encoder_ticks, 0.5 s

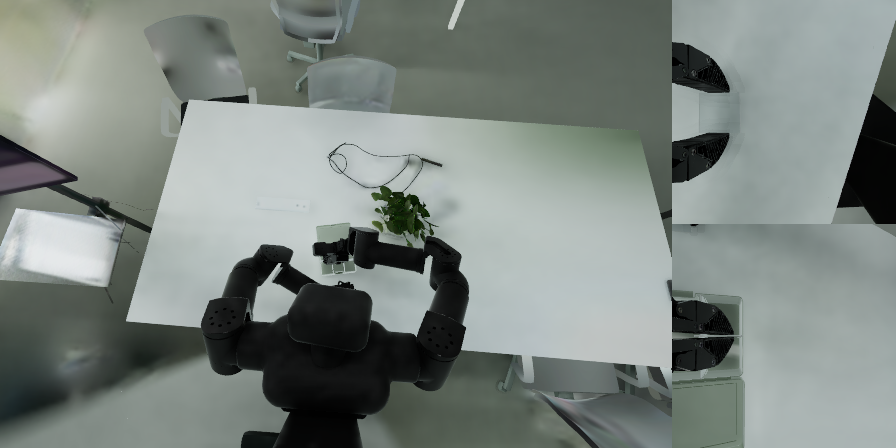R joints -57 -26 96 -100 -25 46 29, 309 46 88, -8 40 -91, 98 18 0, 2. L joints -51 9 -123 -101 -37 40 -63, 150 -54 26, 1 0 -100, -29 96 -1, 46. Camera 67 -8 1360, 31 2 -95, 7 -100 0
1402,1747,3138,913,1767,2571,2374,2,1464,2153,648,900,1628,2501,1327,46

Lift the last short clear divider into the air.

1413,1757,3145,942,1777,2549,2373,0,1453,2247,706,783,1634,2525,1310,35
